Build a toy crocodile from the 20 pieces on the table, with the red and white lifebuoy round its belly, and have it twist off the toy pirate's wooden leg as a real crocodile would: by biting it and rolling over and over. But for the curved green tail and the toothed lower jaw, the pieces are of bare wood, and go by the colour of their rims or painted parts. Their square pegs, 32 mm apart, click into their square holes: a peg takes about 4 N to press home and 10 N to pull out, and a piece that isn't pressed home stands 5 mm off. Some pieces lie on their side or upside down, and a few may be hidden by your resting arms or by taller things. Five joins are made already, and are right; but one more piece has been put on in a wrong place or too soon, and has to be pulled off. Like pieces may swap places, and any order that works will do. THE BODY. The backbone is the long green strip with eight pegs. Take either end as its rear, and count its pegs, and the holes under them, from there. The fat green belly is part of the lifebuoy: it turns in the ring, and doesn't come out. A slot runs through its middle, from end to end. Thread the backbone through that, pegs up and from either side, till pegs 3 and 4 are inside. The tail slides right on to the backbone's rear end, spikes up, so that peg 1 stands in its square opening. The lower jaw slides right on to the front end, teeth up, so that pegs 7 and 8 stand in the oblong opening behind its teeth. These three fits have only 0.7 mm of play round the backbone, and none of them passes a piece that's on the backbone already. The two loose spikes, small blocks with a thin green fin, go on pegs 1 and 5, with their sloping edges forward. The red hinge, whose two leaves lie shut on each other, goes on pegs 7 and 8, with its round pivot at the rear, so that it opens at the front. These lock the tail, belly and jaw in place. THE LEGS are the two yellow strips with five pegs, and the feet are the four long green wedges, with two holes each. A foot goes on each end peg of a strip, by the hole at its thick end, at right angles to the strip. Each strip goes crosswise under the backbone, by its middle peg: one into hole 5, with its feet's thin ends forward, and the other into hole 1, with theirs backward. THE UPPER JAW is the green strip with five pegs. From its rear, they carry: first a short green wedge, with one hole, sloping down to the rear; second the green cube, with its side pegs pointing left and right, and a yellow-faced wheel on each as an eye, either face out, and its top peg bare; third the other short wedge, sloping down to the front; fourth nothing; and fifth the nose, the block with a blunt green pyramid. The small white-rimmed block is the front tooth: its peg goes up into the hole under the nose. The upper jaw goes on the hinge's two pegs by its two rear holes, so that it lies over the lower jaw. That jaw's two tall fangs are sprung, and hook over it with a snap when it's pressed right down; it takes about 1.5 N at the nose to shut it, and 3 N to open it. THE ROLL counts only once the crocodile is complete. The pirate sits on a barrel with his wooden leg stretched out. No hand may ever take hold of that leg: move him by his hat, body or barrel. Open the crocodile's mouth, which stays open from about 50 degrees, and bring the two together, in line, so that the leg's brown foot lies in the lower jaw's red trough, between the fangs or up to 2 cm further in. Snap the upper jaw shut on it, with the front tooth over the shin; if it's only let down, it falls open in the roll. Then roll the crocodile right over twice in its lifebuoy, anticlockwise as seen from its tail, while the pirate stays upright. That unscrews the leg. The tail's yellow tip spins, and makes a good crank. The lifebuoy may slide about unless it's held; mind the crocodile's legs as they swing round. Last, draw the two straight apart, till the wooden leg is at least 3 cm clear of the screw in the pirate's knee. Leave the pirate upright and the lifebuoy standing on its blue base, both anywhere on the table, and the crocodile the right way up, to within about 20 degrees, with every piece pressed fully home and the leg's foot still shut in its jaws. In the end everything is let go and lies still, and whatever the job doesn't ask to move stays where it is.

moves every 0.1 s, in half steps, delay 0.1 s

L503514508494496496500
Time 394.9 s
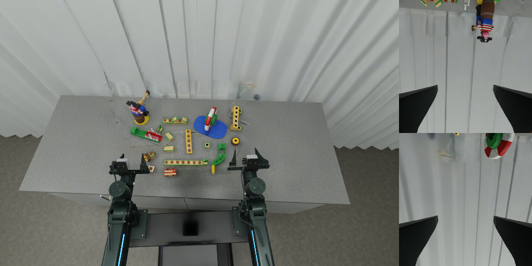C562 R547707342495504600400502495086 L423713337501512599400506501086

L507528519489494489500
L508548533476482476493
L511556543468474466493
L512560551457466455491
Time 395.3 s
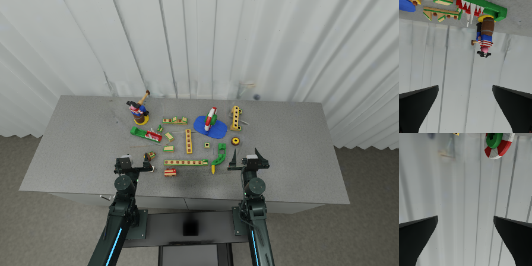C562 R547707342495504600400502495086 L426726341498532595402516492080

L512544559454460446495
L516546559450458442493
L518558551444458442495
L519564545440458441493
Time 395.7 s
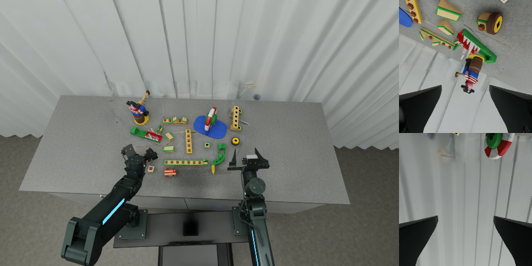C562 R547707342495504600400502495086 L429736351492564576416537460071

L521562544438458439495
L521564540436460441493
L523564538436460441495
L525566538436462441493
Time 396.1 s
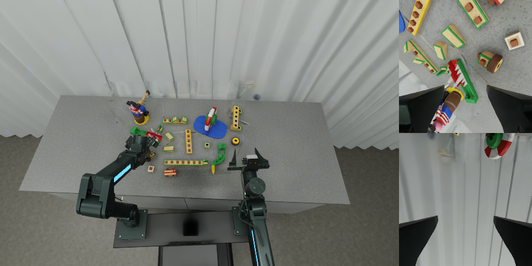C562 R547707342495504600400502495086 L433747358503588547442540429064

L525568538436462441495
L529574540434462443500
L531578542432462443500
L535582537442468450500
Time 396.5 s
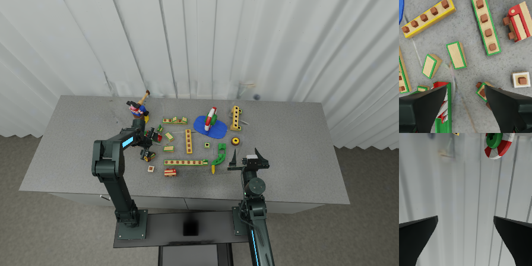C562 R547707342495504600400502495086 L438762368533594510478518404058

L538584529449472458500
L533562512468484476500
L524540500485492489500
L512514499494498498500
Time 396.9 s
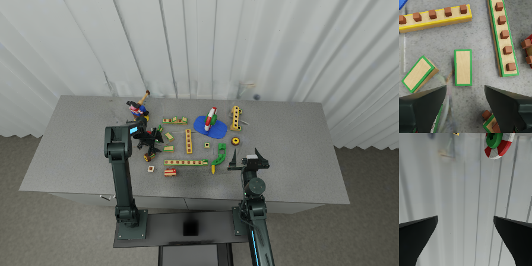C562 R547707342495504600400502495086 L444774372549587496491500400058

L504508502
L498506500
L498506500
L498506500
L498504500
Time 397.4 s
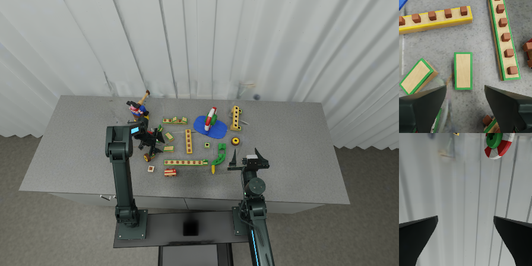C562 R547707342495504600400502495086 L444775372550587496491500400058

hold
hold
hold
hold
